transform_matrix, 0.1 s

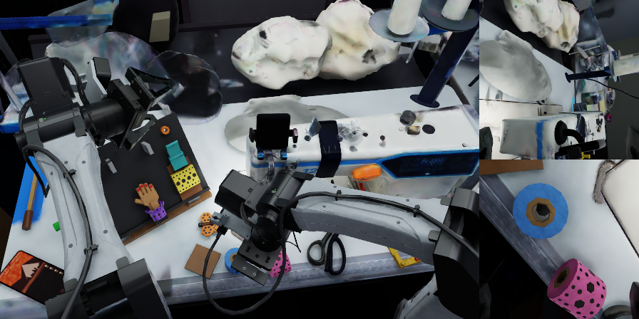R 196 30 86, 8 8 -99, 82 -58 2, 97. L 392 190 328, 61 -69 -38, 0 -48 88, 90. Camera -95 109 820, 58 -7 -81, -13 -99 0
right matrix: 0.571 0.817 0.082 0.196 0.813 -0.576 0.085 0.030 0.116 0.018 -0.993 0.086; gripper: 0.097
left matrix: 0.790 -0.001 0.613 0.392 0.536 -0.483 -0.692 0.190 0.297 0.876 -0.381 0.328; gripper: 0.090

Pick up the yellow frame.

right matrix: 0.597 0.789 0.146 0.196 0.784 -0.612 0.104 -0.006 0.171 0.053 -0.984 0.098; gripper: 0.098
left matrix: 0.789 -0.002 0.614 0.392 0.537 -0.484 -0.691 0.190 0.298 0.875 -0.381 0.328
